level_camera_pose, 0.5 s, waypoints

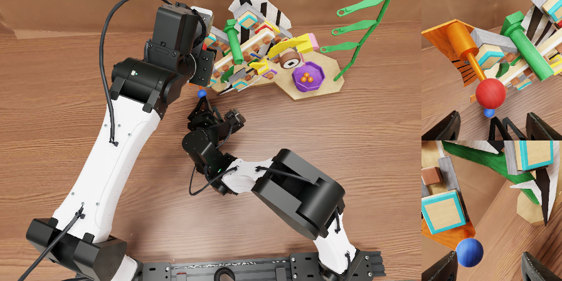R -8 777 387, 2 18 98, 54 83 -17, 50. L -30 554 392, 24 69 68, 95 -1 -32, 52. Camera 888, 0 94 34, 100 0 0
R498694347502518598554583483050 L493639348524569568595499468052

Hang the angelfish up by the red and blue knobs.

R495689333496518598551585486060 L489628339523567570595500469060
